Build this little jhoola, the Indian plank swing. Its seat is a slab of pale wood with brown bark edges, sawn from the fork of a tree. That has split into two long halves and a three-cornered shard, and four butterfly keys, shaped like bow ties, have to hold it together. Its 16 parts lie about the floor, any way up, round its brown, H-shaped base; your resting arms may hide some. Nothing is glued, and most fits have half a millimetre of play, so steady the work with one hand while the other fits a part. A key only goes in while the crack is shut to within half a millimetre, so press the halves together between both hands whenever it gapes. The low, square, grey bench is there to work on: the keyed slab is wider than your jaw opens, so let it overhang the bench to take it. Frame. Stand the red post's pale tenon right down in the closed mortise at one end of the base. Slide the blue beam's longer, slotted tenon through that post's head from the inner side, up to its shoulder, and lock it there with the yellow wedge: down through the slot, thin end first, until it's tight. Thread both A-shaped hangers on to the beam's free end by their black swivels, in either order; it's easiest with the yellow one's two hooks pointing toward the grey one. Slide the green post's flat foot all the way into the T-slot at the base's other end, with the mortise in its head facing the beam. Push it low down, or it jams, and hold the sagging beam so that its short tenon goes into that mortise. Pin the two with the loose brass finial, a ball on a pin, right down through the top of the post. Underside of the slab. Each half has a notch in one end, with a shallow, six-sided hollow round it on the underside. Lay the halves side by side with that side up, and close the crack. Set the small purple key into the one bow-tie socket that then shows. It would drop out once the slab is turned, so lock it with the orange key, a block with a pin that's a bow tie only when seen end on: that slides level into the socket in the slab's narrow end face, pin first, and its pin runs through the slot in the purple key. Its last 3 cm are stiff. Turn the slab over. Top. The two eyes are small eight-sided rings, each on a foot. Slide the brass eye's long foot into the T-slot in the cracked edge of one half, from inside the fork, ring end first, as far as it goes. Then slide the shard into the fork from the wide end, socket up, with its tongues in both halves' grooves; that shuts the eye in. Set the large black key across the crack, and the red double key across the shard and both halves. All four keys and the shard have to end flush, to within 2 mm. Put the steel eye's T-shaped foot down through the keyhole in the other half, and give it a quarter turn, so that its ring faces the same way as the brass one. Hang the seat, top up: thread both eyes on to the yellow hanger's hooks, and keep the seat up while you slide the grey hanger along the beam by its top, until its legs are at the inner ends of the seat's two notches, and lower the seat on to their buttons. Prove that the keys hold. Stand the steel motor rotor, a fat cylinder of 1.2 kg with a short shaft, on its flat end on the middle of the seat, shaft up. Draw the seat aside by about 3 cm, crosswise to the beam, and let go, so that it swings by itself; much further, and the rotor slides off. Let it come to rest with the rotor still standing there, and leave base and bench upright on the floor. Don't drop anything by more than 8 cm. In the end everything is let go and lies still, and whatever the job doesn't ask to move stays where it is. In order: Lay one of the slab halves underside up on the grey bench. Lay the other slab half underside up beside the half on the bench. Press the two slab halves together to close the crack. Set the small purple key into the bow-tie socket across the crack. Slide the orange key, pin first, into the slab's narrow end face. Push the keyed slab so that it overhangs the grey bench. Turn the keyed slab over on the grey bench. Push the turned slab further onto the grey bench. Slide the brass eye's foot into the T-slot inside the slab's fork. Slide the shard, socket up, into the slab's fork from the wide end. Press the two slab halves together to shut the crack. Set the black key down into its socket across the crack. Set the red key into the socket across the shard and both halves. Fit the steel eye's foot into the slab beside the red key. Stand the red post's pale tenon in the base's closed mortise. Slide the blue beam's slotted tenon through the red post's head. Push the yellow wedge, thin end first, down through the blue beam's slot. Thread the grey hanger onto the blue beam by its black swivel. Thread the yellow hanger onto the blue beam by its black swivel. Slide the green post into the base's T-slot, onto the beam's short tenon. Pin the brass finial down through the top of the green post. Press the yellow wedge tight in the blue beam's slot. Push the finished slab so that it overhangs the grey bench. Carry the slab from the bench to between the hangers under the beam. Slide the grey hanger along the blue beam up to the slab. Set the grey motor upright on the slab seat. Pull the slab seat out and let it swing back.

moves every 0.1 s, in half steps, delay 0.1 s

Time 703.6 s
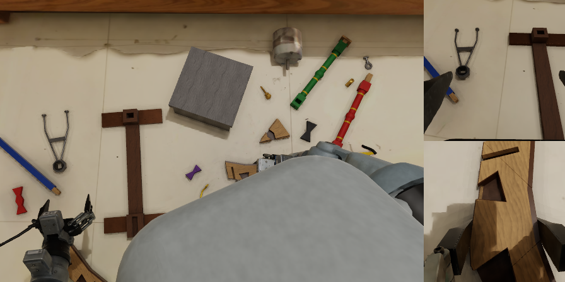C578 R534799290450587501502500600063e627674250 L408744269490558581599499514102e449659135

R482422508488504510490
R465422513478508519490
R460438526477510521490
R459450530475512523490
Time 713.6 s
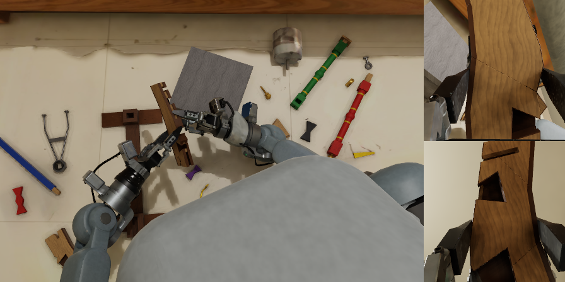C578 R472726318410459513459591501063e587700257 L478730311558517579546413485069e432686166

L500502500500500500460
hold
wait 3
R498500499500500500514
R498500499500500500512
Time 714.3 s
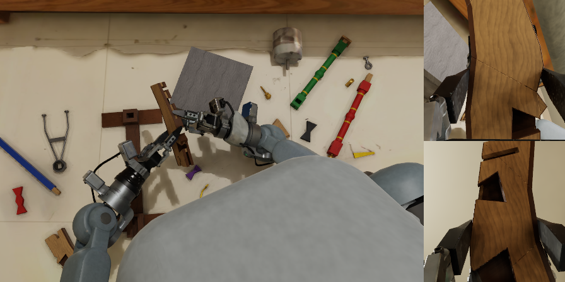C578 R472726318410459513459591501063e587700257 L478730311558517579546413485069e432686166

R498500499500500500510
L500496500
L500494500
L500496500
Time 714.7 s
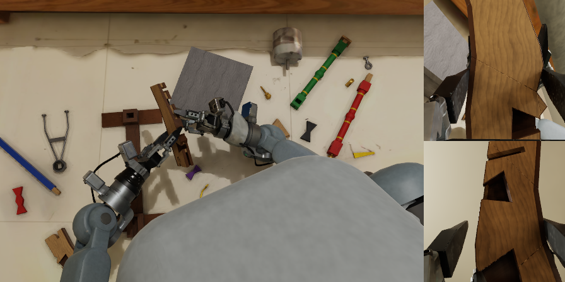C578 R472726318410458513458591501074e587700257 L478731311558518579546413486069e432686166

L502496501
R522512498 L500496500
R540520496
R545526493
R526520495e525490524
R521514495e523488530
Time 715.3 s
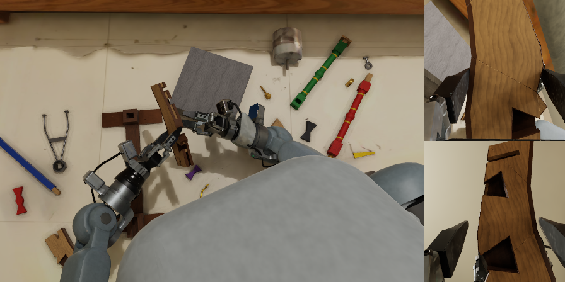C578 R478728318410458513458591501074e590699258 L478730311558517579546413485069e432686166

R520512492
R522512498
R520512499
R517512500
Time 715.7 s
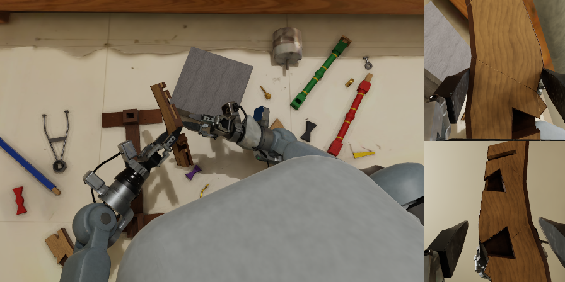C578 R482730317410458513458591501074e593698261 L478730311558517579546413485069e432686166

R516510497e513492522
R516510497e514490525
R514510497
R509506499
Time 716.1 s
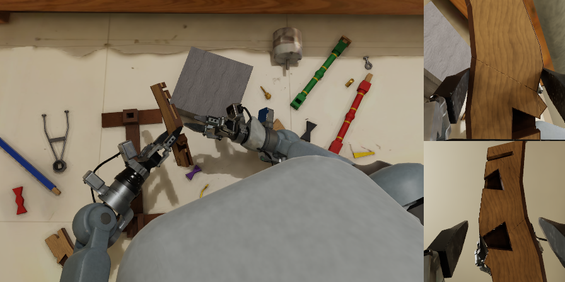C578 R485732316410458513458591501074e595696263 L478730311558517579546413485069e432686166

R507502503
R505500504
R503500503
hold
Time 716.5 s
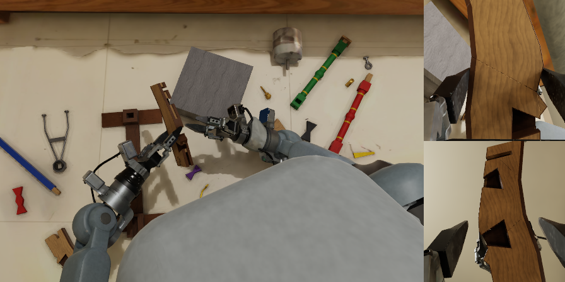C578 R485732316410459513458591501074e597696264 L478730311558517579546413485069e432686166

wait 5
R530500507505500493500
R558498511507498486500
R574500513508498479500
R569498509505498481500
R569496509505498481500
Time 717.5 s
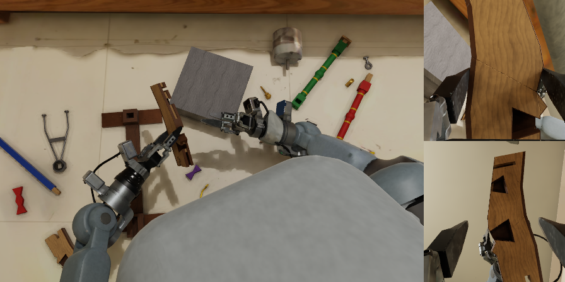C578 R496732319406468510468595505074e607690265 L478730311558517579546413485069e432686166

R569498509507498481500e569444515
R569496509507498481500e566440518
R569500504505498481500
R567500504505498481500
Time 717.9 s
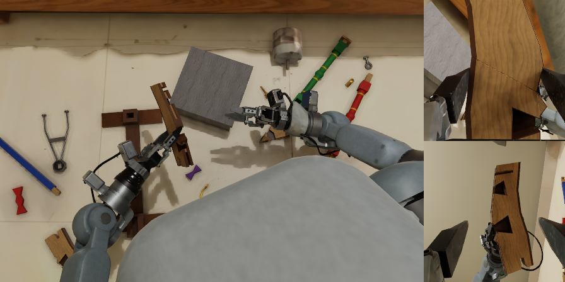C578 R511731322402480508481598510074e620679268 L478730311558517579546413485069e432686166

R569500509508498479500
R570498511508498479500
R569500511507498481500
R569500509507498481500
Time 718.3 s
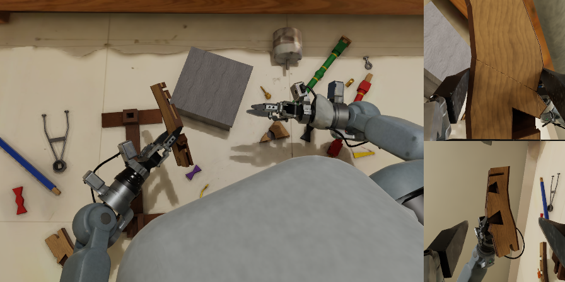C578 R525731324400494506495599515074e630667269 L478730311558517579546413485069e432686166

R571500509507500481500
R570500511507500481500
R569502509506498479500e528432521
R571500509506498479500e526428522
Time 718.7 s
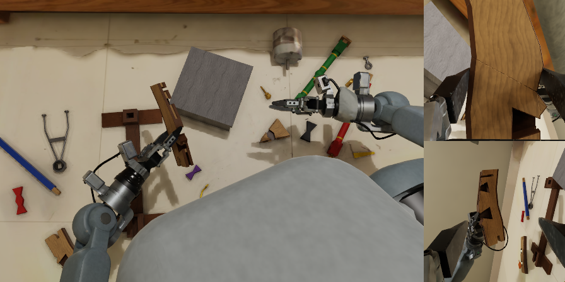C578 R539730327400506506507598520074e637655272 L478730311558517579546413485069e432686166

R569502509505498481500
R568504506505498481500
R573500510508498479500
R573500510508498479500
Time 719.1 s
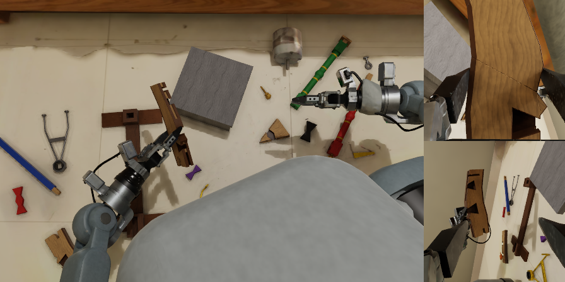C578 R553730329402520505521595525074e641641276 L478730311558517579546413485069e432686166

R572502508505498481500
R570502507505498481500
R567502510505498481500
R544502503502498488500
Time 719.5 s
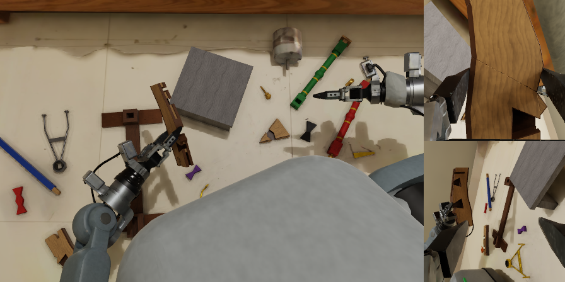C578 R567730332406533505533589530074e642629281 L478730311558517579546413485069e432686166

R536502501502500490500
R535502503503500491500
R536504501502498490500
R530504500501500492500
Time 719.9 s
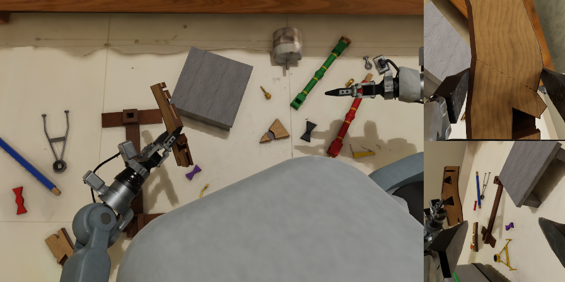C578 R574729333408539506539586533074e642622285 L478730311558517579546413485069e432686166

R525504501500500494500
R520504499500500494500
R518504498
R518504498500498494500
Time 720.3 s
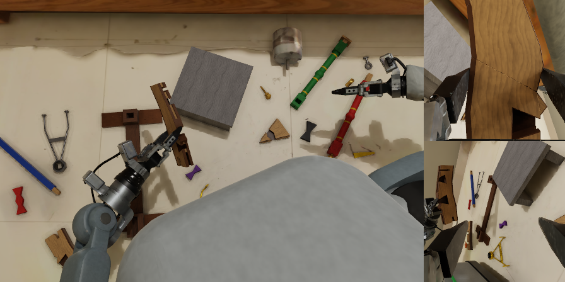C578 R579729334410543506542584534074e641618287 L478730311558517579546413485069e432686166

R518504498
R515502499501500496500
R510504497
R506504496
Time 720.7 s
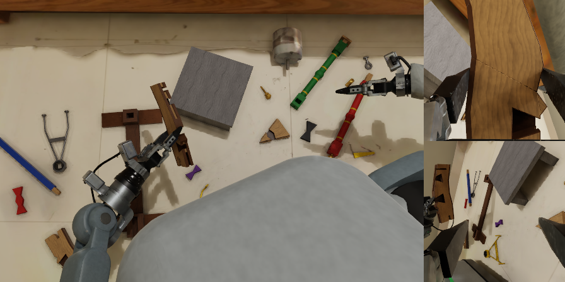C578 R581729335411545506544583535074e641616288 L478730311558517579546413485069e432686166

R502504494
R502504494
R502504494
R501502496
hold
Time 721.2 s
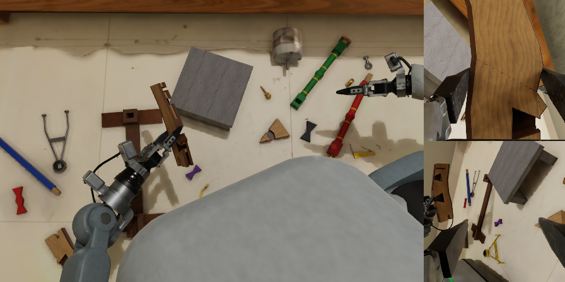C578 R582730334411545506544583535074e641616288 L478730311558517579546413485069e432686166

hold
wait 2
L512518519496504516490
L522534538493510530490
L532528550494512532490
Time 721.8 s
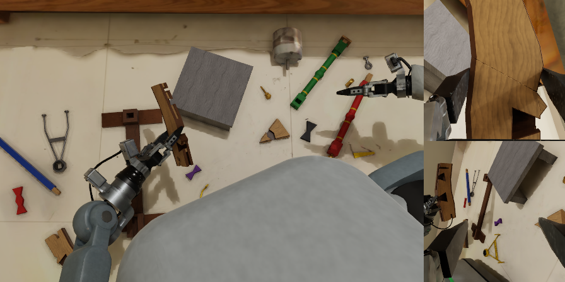C578 R582730334411545506544583535074e640616288 L479734313558525578553416487069e432687168

L531526554494512534490
L534528551494514534490e471518572
L534526553496514535490e468516580
L531532550494514534490
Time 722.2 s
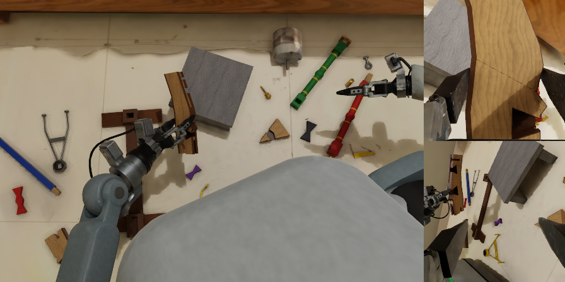C578 R582730334411545506544583535074e640616288 L484742323555543571571431486069e429691181

L533534549492512533490
L532534550494512534490
L532532550494514534490e480506599
L530536552494512534490e477500607
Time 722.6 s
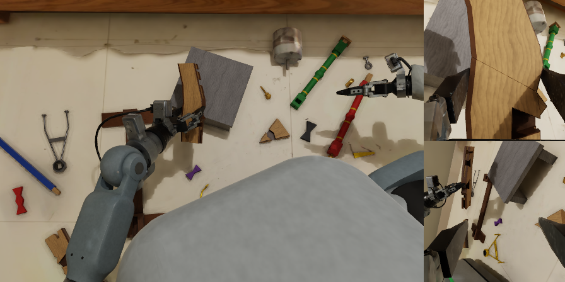C578 R582730334411545506544583535074e640616288 L490750332548561563585450484069e428695197

L528536551493514536490
L533538549493514536490
L532536552493514536490
L525534548494512534490e475464629
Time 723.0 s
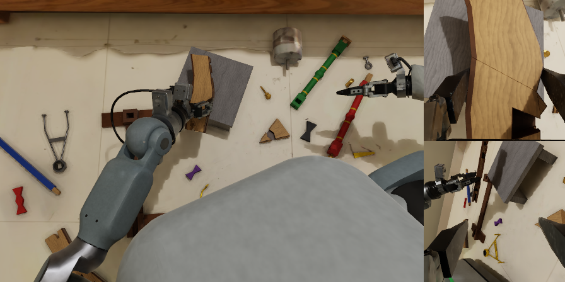C578 R582730334411545506544583535074e640616288 L495758341536575556593471478069e427695218

L517528540495512530490
L516524532495510524490
L510516519497506514490
L504512517500504513490
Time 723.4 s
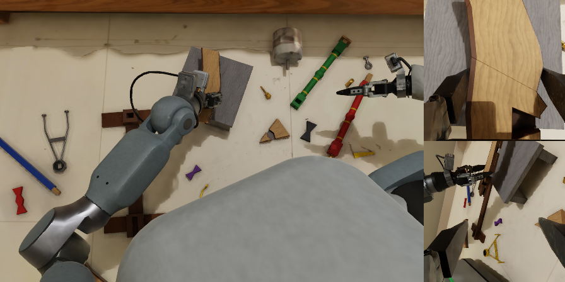C578 R582730334411545506544583535074e640616288 L499763348526582551595487473068e425690238

L503514516498504512490e498476551
L511510517498504510490e499472555
L504506518500504511490
L503508514498504510490
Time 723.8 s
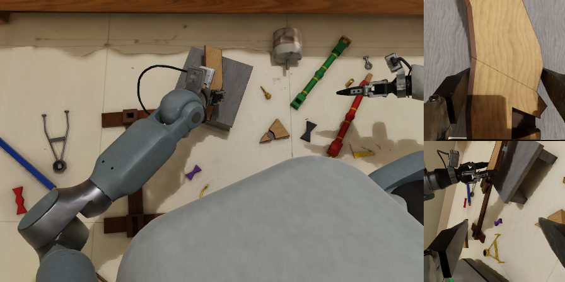C578 R582730334411545506544583535074e640616288 L500766351521585549596493471068e425686247

L507508511498504510490e504478542
L506506513498502510490e502470548
L501506515500504511490
L500502511
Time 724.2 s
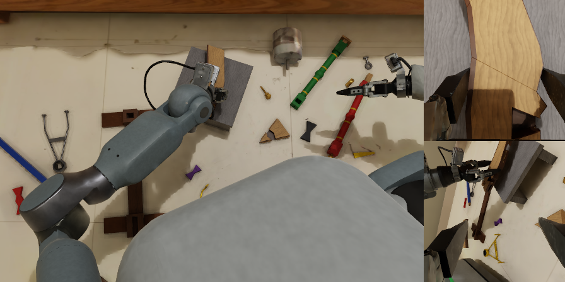C578 R582730334411545506544583535074e640616288 L501768353517587547595498470068e427682253

hold
hold
hold
L501510503
L501520503
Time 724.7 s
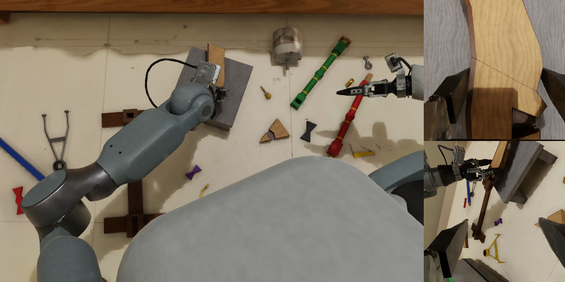C578 R582730334411545506544583535074e640616288 L501768354516587547595500469068e427681255

L503524499e493482519
L501520498501502498490e488474526
L497514503
L495514502
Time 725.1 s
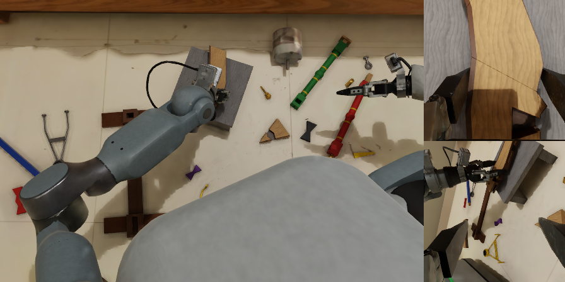C578 R582730334411545506544583535074e640616288 L502772354517586548595499468068e427679258

L498516499
L503514499e497478525
L503510497e495478524
L495502502
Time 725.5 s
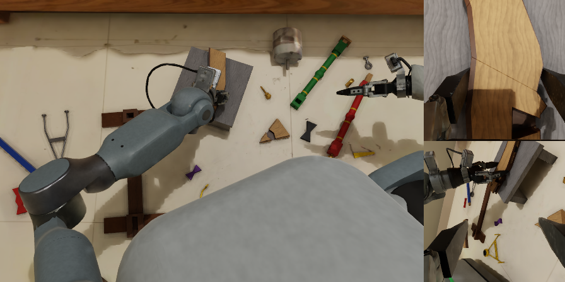C578 R582730334411545506544583535074e640616288 L502775353517586548595499468068e427677260

hold
hold
hold
L500500500500500500514
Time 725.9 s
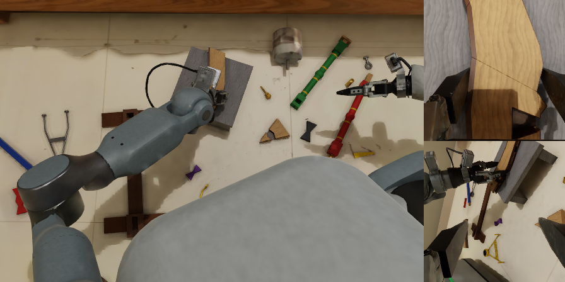C578 R582730334411545506544583535074e640616288 L502775354517586548595499468068e426676262

L500500500500500500508
L500500500500500500506
hold
hold
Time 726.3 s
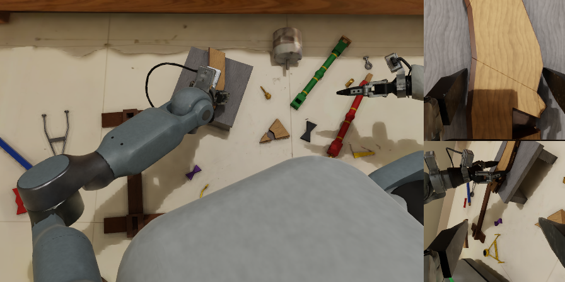C578 R582730334411545506544583535074e640616288 L502775354517586548595500468076e426676261

hold
L496480488
L492458476
L493444472
L497440473e458464504
L502462484e472470511
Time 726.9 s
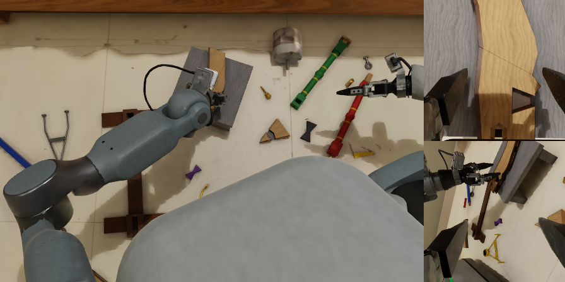C578 R582730334411545506544583535074e640616288 L500767349516587547595500469076e421674259

L499484497
hold
hold
hold
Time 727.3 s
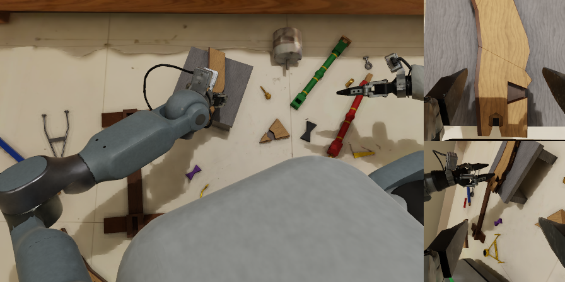C578 R582730334411545506544583535074e640616288 L500764348517586548595499468076e418671260

hold
L481504476497494501500
L462508452494490500500
L457512439493490497500
L473506462496494499500e471480491
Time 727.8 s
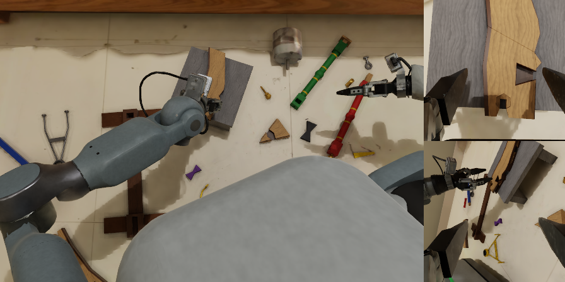C578 R582730334411545506544583535074e640616288 L494765342514588546596499472076e414671257

L476504461494492498505e472476496
L464504454494492500505
L451510443494490500500
L473508458496492499500
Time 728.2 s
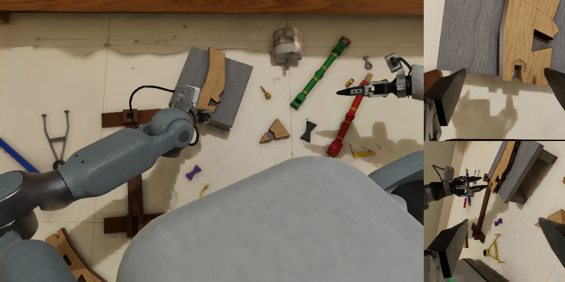C578 R582730334411545506544583535074e640616288 L486767334512589544598498479079e408668252

L477508457494492498500
L468508450494490498500e473486475
L451510441492488499500e466482466
L470506459494494500500
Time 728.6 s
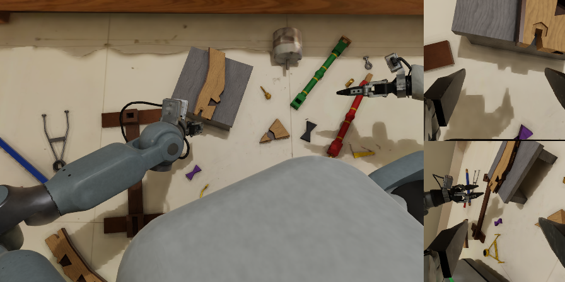C578 R582730334411545506544583535074e640616288 L479769324510591541599496486079e402667246

L473504464496494499505
L467508451494490498505
L454512440492488499500
L475508459496494499500
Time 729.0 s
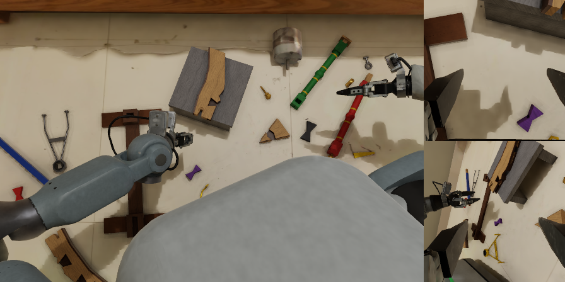C578 R582730334411545506544583535074e640616288 L472770315508592538600495492083e397665239

L472506460496494499500
L466508449494490500500
L454512440492488499500
L475508459494492498500
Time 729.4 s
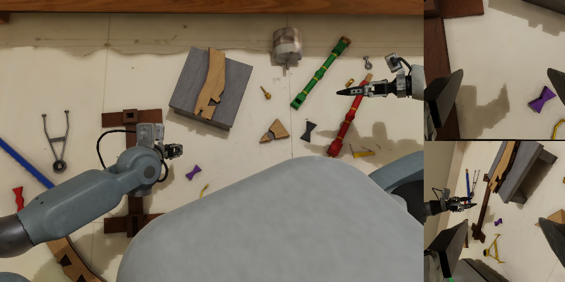C578 R582730334411545506544583535074e640616288 L464772306505593535600495499084e393663232

L470508459494492498505
L465508451494490498505
L452512439492488499500
L475508459494494500500
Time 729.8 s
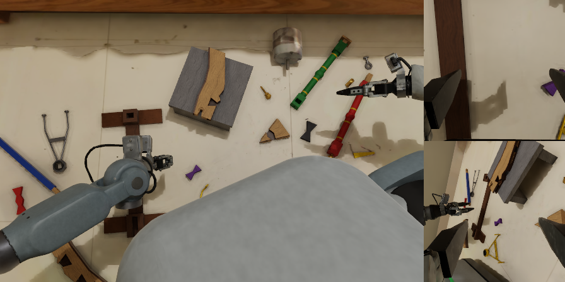C578 R582730334411545506544583535074e640616288 L456773297504595532600494506088e390660224

L474506460494494498500e492496459
L464508453494490498500e490492447
L450512439494486500500
L473506462496492499500
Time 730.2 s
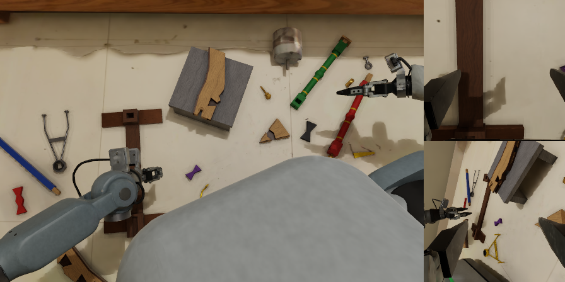C578 R582730334411545506544583535074e640616288 L449775287503596528599494512088e387658216

L473506462494492498505
L464508453494490498505
L451510441494488500500
L470508459494492500500
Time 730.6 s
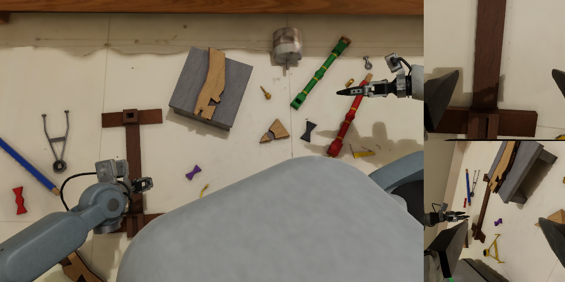C578 R582730334411545506544583535074e640616288 L442776279502597525598493519092e385654209

L472508460494492500500
L464508453494490498500
L450512439492488499500e495478451
L469508458494492500500e498488465
